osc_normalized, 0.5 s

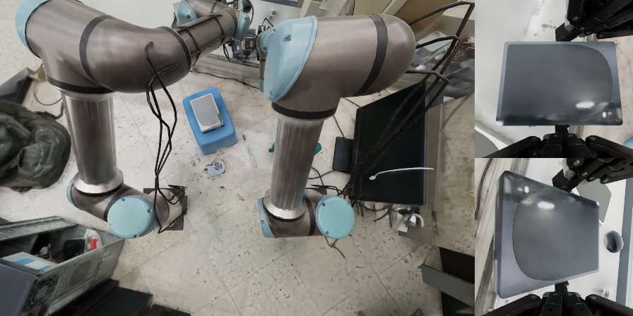R 722 -106 79, 64 5 -77, 77 -1 64, 0. L 729 20 78, -1 -23 -97, -100 0 1, 1. Camera 78 -10 838, 16 0 -99, 0 -100 0

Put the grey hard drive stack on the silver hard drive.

[-0.518, 0.279, 0.127, -0.001, 0.007, 0.187, 0.99, -0.604, 0.284, 0.129, 0.001, -0.002, 0.188, 1.00]
